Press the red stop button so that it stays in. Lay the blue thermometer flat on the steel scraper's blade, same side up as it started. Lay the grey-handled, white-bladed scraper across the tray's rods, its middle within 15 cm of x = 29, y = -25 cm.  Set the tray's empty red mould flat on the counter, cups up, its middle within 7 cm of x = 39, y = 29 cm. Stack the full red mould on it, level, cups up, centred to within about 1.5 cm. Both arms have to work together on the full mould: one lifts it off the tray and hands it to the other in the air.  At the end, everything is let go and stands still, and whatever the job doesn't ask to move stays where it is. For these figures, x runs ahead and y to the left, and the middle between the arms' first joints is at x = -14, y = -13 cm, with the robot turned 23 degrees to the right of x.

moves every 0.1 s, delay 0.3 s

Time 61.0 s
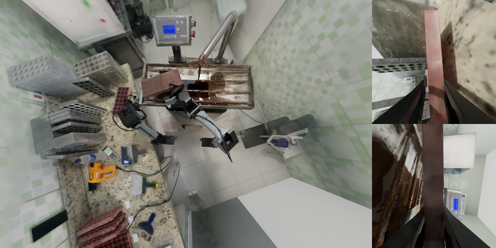C583 R466658338438520576487402516024 L354723336427526563525596490034

R467457507514481512490 L501504504497501491509
R470459503513481511490 L501504504495501487508
R472458502513483511490 L500501503495500487505
R479460496513485510490 L505496502495500487506
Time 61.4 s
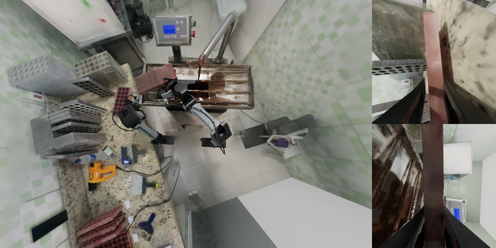C583 R457657346431518571489402514024 L354725337429529564528595488036

R487462490512487509490 L510497500494500485506
R490463488512489509490 L515498498494500486507
R490463489512489509490 L518498498495500488500
R491463490512490509490 L517499498496500490500
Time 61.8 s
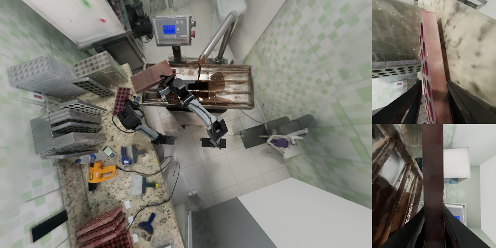C583 R452656350426516566491401513024 L354727337433541561539590481048

R491463490512490509490 L517499498496499492500
R491464490512491508490 L515498498497499493500
R492466491512492508490 L515501496496499493500
R494470493510494507490 L515505494495499492500
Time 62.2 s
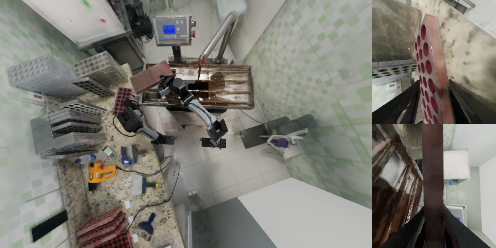C583 R452655349425515564491401513024 L357726336436549559545587478052

R497476495508496506490 L515505493495499492500
R499482498506499505490 L513505494496499493500
R501488500504500503490 L511505495497499495500
R502492501502501502490 L510506495497499495500
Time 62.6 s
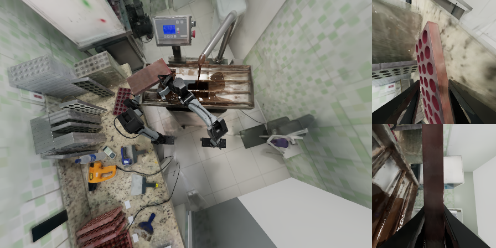C583 R449650347420508559494400506024 L359725336437552559548585477052

R502495501 L509506496497499496500
R502496501 L509506496497499496500
R502496501 L509505496497499496500
R502496501 L507504496498499496500
